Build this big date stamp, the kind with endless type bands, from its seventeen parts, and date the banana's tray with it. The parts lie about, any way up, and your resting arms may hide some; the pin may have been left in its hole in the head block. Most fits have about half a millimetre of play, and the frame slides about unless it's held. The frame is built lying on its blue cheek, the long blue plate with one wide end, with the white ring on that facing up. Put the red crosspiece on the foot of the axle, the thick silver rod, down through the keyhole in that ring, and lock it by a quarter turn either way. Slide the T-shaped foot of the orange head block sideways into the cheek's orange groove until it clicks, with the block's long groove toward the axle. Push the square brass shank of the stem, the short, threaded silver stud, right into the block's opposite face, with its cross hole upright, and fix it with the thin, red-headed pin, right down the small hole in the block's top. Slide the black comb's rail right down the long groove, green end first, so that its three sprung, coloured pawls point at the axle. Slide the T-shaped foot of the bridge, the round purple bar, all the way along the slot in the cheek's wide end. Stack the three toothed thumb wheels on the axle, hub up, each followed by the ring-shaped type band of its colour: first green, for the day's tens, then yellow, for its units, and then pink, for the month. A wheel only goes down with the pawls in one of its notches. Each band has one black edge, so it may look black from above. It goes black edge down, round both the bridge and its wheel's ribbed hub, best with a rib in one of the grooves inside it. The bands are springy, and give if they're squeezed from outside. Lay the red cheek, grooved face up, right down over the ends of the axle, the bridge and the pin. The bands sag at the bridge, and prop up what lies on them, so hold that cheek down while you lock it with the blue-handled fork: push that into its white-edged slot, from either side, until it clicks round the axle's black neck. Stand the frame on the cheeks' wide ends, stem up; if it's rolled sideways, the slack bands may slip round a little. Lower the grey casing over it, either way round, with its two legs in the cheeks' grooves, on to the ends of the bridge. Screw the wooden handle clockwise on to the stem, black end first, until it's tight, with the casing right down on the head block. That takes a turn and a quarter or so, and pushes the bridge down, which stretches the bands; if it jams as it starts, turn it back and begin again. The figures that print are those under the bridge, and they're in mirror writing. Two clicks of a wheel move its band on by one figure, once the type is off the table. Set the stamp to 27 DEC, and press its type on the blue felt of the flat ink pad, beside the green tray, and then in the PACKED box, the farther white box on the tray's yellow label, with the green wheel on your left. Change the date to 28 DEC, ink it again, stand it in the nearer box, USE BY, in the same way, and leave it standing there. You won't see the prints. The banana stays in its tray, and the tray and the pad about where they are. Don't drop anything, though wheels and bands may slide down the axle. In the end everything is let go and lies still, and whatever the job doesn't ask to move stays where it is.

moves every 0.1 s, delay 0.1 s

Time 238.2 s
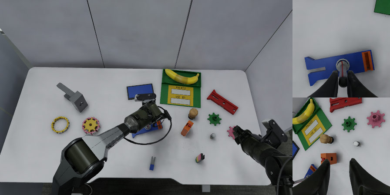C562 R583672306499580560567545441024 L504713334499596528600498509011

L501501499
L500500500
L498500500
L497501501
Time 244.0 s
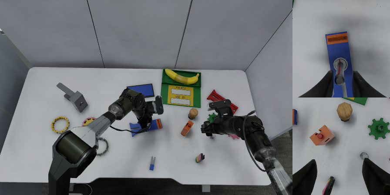C562 R566695323485594531595505530059 L505714336528596501510498401024

R471534513497460493507 L477458505505495499500
R475530510498467495507 L462453506509490499500
R478525508498472496500 L448451505511487499500
R484516506499481498500 L435451499513483499500
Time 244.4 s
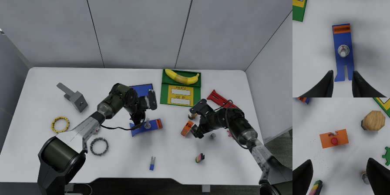C562 R557707326482597519574501567069 L496701336528596506515502401024

R488510505500487499500 L429450496514482499500
R492504503501494501500 L426453489516480499500
R494500503 L425456483517480500500
R495499502 L426463475517479500500
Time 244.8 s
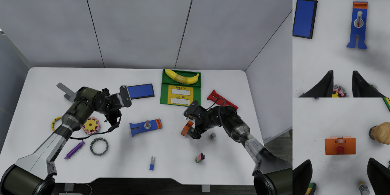C562 R555711327481597516563500578070 L472686333525594524535515407024

R496499501 L428467469518478501500
R497499501 L438475468517480501500
R497499501 L446480469515482502500
R497499501 L455486472514484502500
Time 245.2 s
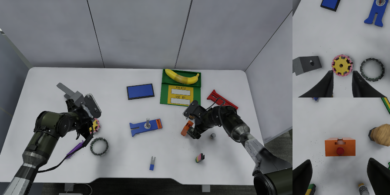C562 R554711328481597516563500578070 L448677322516589544554529421024

R498499501 L461490473513485502500
L472492481511489501500
L481494488508492501500
L491494497506496500500
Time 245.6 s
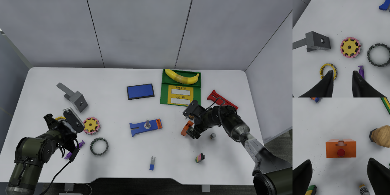C562 R554710328480597516563500578070 L435675312507584555564538434024

L496494501505498500500
L498494503504499500500
L498494504504499500500
L499494504504499500500
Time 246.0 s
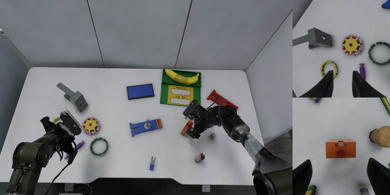C562 R554710328480597516563500578070 L435675312506583555565539435024

L499494504504499500500
L499495503
L499497502
hold
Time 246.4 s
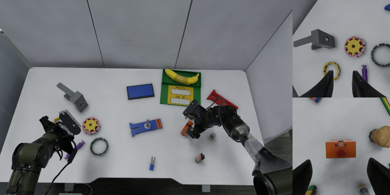C562 R554710328480597516563500578070 L434674312506581558566540436024

hold
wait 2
R499504500
R499508501
R497515502
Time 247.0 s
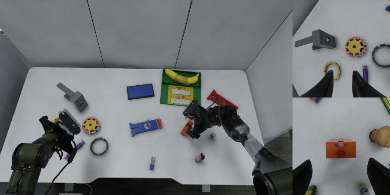C562 R553711328480597516563500578070 L434674313506581558566541437024

R496521503
R495527503
R495528503
R495526503
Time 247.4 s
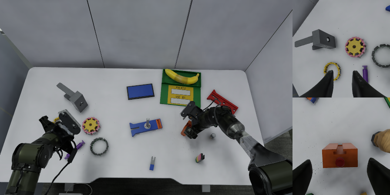C562 R552717329480597516564501577070 L434674313506581558566541437024

R497517501
R498513500
R498512500
R498513500
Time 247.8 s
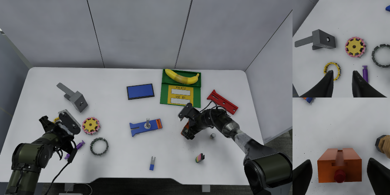C562 R551723330480597516564500577070 L434674313506581558566541437024

R498513500
R498512499
R499509499
R499508499
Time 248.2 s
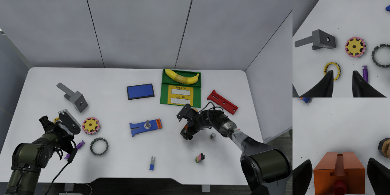C562 R550726331480597516564500577070 L434674313506581558566541437024

R499509499
R500508498
R500506498
R501503498499499499460
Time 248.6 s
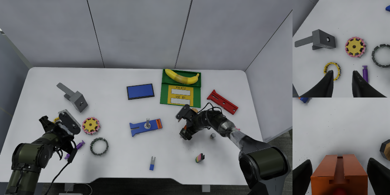C562 R550728331480597516564500577070 L434674313506581558566541437024

R501502498499499499460
R501502498500499500460
R501501498500499500460
R501501498500499499460
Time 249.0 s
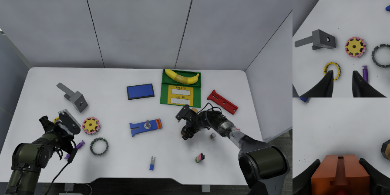C562 R550728331480597516563501577046 L434674313506581558566541437024

R501501498500500500460
R501501498
hold
R501501498
hold
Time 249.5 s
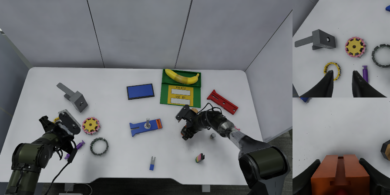C562 R550728331480597516563500577046 L434674313506581558566541437024

hold
hold
hold
R501498499 L504501502499498497505
R501495499 L507502505498496494505
